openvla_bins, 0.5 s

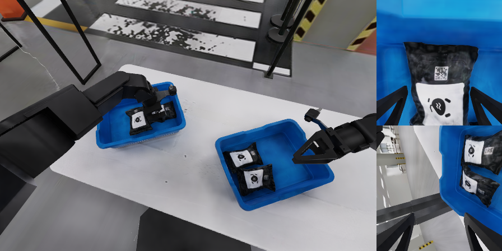R 292 86 445, -84 46 30, 47 32 82, 67. L -119 -57 697, 24 40 88, 31 83 -46, 88. Base. Camera 600, 0 -50 -87

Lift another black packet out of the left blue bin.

128 127 128 128 128 128 174 128 129 128 128 128 128 118 128 128 128
